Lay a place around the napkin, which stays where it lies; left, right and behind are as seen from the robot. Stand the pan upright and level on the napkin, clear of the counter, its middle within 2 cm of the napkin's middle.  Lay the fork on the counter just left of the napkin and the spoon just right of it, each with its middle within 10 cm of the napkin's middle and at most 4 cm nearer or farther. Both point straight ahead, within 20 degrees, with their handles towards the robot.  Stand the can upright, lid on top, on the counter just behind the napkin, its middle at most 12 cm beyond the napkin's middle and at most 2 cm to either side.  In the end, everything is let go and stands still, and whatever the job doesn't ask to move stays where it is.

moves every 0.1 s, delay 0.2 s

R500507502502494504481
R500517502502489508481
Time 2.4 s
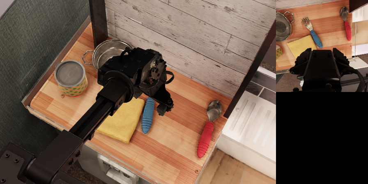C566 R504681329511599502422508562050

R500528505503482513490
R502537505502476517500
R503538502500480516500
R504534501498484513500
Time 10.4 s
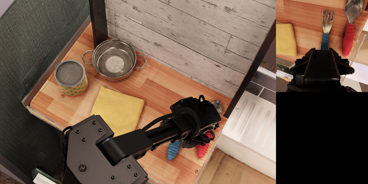C566 R517701317477597508409476533030

R525492516495499483500
R528509521494499479500
R521516523495498482500
R513521517495498488500
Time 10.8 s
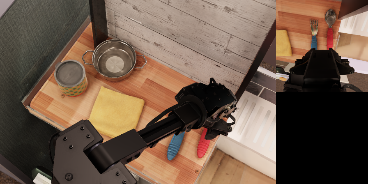C566 R528692319497600502407496537030

R509516510497499492500
R505511507498498496500
R502506505
R502504503
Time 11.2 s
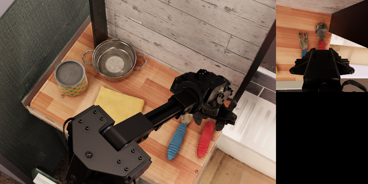C566 R534699325513599496408513536030

R501502502
hold
R501498502
R501499502
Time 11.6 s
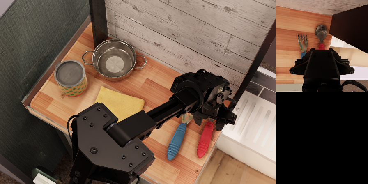C566 R534701325513599496407514535030

R501499502
R501499501
hold
hold
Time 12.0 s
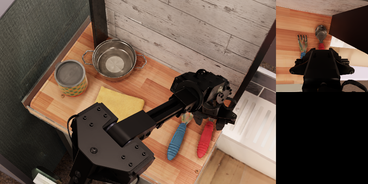C566 R534701325514599496407515535030

R500505499
R500511496
R499515495
R499515495
R499514495
R499511496
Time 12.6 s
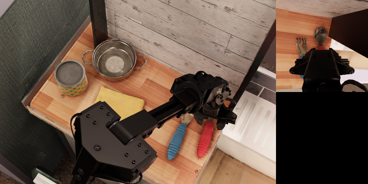C566 R535704326516599497407516534030

R500508497
R500506497
R499504497499501500469
R500502497499501500469
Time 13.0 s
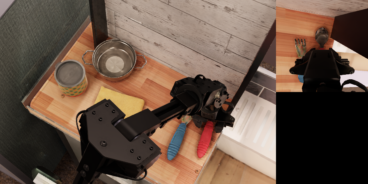C566 R535707326516599497407516534030

R499502497499500501482
R499501497500500501482
R500501497500500501482
R498493498
R497485498
R497483498
R497482499
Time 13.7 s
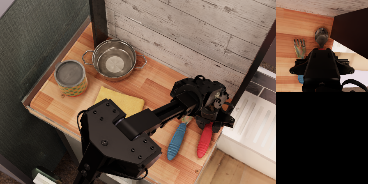C566 R535707326516599496408516535018

R497485499
R497490499
R498494500
R498496500
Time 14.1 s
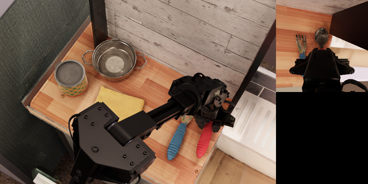C566 R534703325516599496408516535018

R498497500
R498497500
R499496500
R500497500
hold
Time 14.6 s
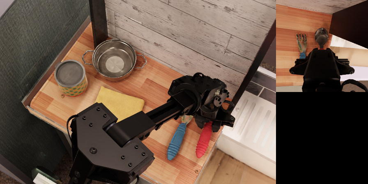C566 R534702324516599496408516535018

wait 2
R492499499500502500490
R484499498500504500490
R470498498500506500490
R460497499500507500490
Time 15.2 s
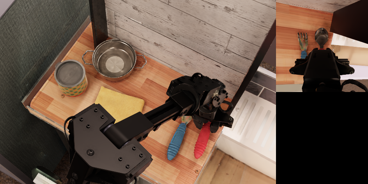C566 R532702324514599495408515537018

R453496499501507500490
R451497498501508499490
R460501498501505499490
R470505499501503499490
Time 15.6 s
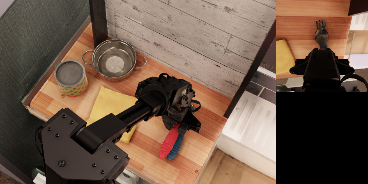C566 R515701322511599493414513550018

R484511501
R494515502
R500515501
R500514499
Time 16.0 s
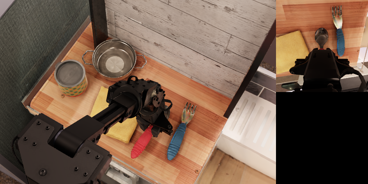C566 R504703323511599494418513555018

R500511499
R500509500
R500506500500499500514
R500504499500499500513
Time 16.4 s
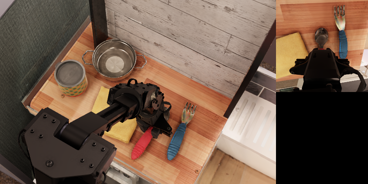C566 R504707323512599494417513555018

R500503500500500499510
R501502500
R500502500
R500502501
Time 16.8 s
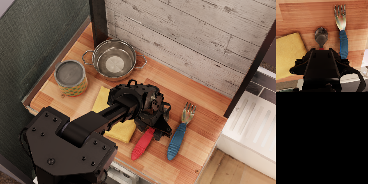C566 R504707323512599494418513555030

R500502500
hold
hold
hold
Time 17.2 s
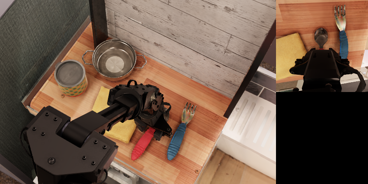C566 R505708323512599494417513555030

hold
R499491501
R498482501
R491470510500506501500
R486460520503512502500
R479470535505522503495
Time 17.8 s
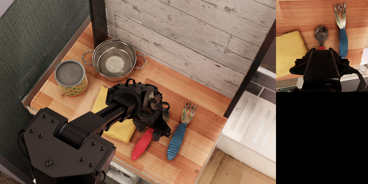C566 R503705322511599491418514556030

R474483543505530503495
R471493546505530504500
R470500545505530504500
R475503536504525503500
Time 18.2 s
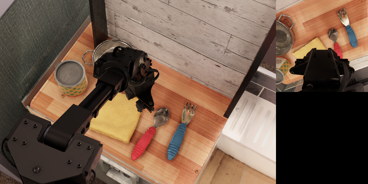C566 R496694337506600496444507582026

R480504528503518503500
R487506518501512503500
R492507510500507502500
R495506504500504501500
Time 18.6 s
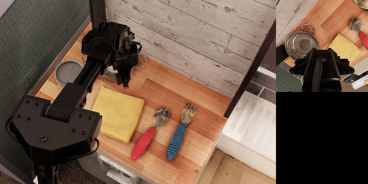C566 R487696351501600501475499597026

R498504503
R499501502
hold
R499499502
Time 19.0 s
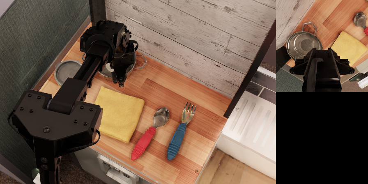C566 R486698352501600500479500598026

R499499502
R499499502
hold
hold
hold
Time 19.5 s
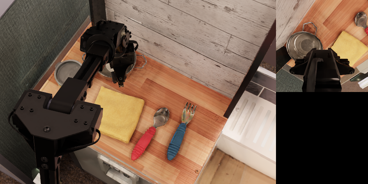C566 R486698352500600500480500598026

R500506499
R500512497
R500515496
R500516496
R500514496
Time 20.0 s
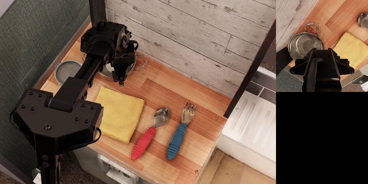C566 R486700353501600503480497598026

R500511496
R500507498
R501506498
R500504498499500500474
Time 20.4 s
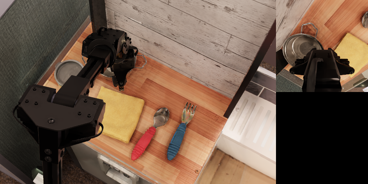C566 R486704353500600502480498598026

R500502497499500500474
R501501498499500500488
R500501498499500500492
R501501497499500500492
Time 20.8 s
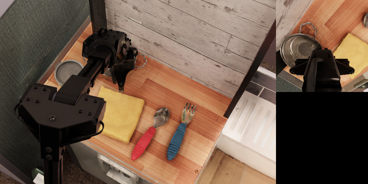C566 R486706353500600502480498598008

R501500498499500500492
R501492498
R500485497
R501482497
R502483497
R502485499
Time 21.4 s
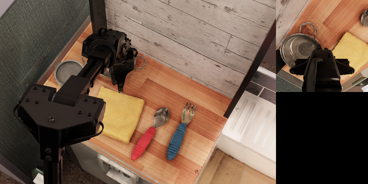C566 R485704352500600500480500598008

R502489499
R501493499
R501495500
R501495500
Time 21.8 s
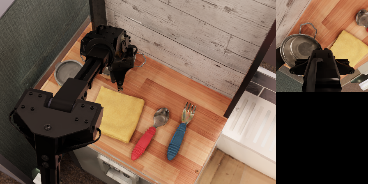C566 R485701351500600500480500598008

R500495501
R500495501
R500496500
R501496501
R501498501
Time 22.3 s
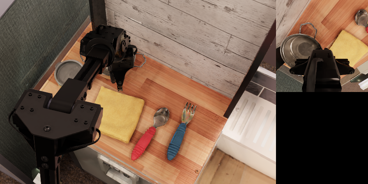C566 R485700351500600500480500598008

hold
hold
R500490499
R501481497501498500492
R504481487501492500492
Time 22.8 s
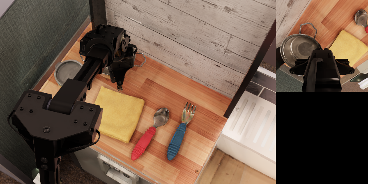C566 R485699351500600500480500598008

R506485476500486500492
R511498460500481500492
R515509451501476500492
R515515454500479500492
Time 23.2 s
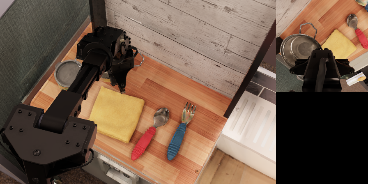C566 R486693344499600501463499593008

R513514460500482500492
R509513475501488500492
R506512486501496499492
R503512495
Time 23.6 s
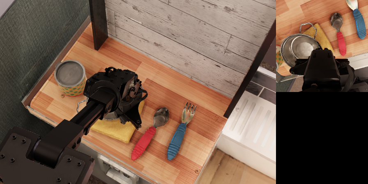C566 R490699326499600500436500577008

R501513497
R502511500
R501509499
R501506499499499500514
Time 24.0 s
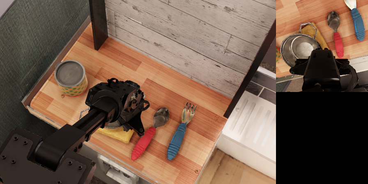C566 R491702324500600503434498575008

R502504499500499500514
R502504499500500500511
R501504499
R500504499
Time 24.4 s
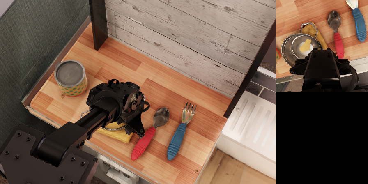C566 R491703324500600502434498575020

R500504499
R501502499
hold
hold
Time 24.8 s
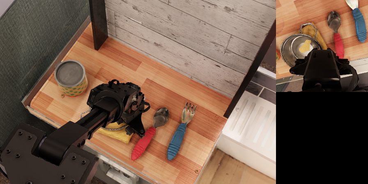C566 R491703324500600502434498575021

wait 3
R500492500
R500483500
R499472502500499500500
R498463504
R488471514502495499500
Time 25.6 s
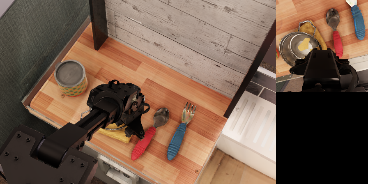C566 R491701323499600500434500575021

R479481522502492499500
R467488530500487500500
R460491535500485500500
R457495536500485500500
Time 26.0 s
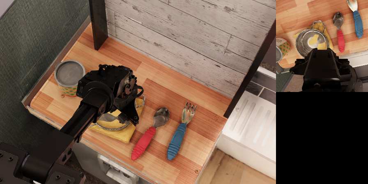C566 R487691329499600502429498571021

R458496534499485500500
R467499526499488500500
R475501519499492500500
R484505510498495500500
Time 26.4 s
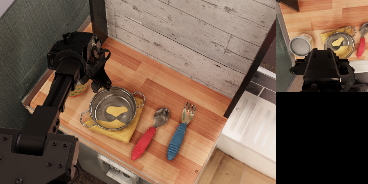C566 R472689343499600503417498556021

R490507505499497500500
R495506501
R497504501
R497502501
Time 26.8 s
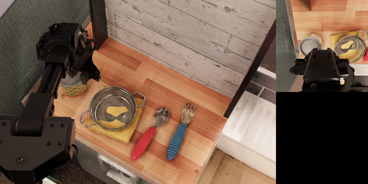C566 R468691347499600501414499551021

R498500501
R498498502
R498499501
R497499501
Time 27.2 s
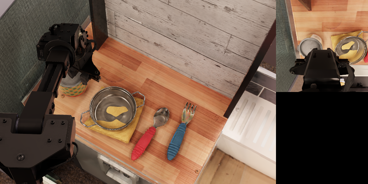C566 R467692347499600501414499551021

R497499501
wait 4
R500506498
R501512497
R501513498
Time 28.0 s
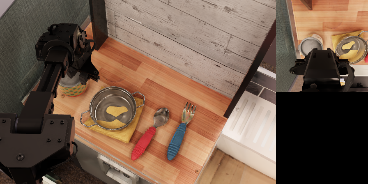C566 R467692347499600501414499551021

R501513497
R501509498
R501506499
R501503499500500500478
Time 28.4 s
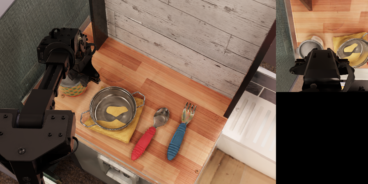C566 R467695348499600502414498550021

R501501499500500500478
R501501498499500500491
R501502498499500500491
R501501499500500500491
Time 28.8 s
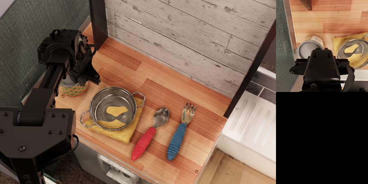C566 R467697348500600502414498550009

R502493499
R502485500
R503483500
R503482501
R503484503
R503488503
R502492501
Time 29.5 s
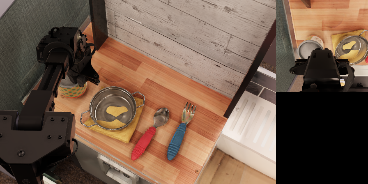C566 R467694346499600499414500550009

R502493501
R501494502
R501494502
R501494501
